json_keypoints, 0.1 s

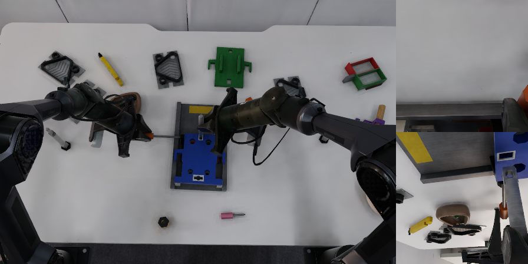R 317 -19 135, 17 64 -74, -97 26 0, 11. L 327 140 50, -3 -51 -86, 100 -5 -1, 16. Camera -1 1 858, 38 0 -92, -1 -100 0
{"right": {"points": [296.4, -96.8, 224.7, 332.2, -23.5, 135.3, 302.1, -15.3, 135.3]}, "left": {"points": [330.8, 201.4, 152.6, 345.0, 139.1, 49.5, 309.3, 140.7, 49.8]}}

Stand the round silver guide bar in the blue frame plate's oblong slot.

{"right": {"points": [297.7, -96.3, 219.0, 327.4, -21.9, 129.1, 308.1, -16.7, 129.3]}, "left": {"points": [330.9, 201.4, 152.7, 337.3, 139.6, 49.5, 317.3, 140.5, 49.7]}}
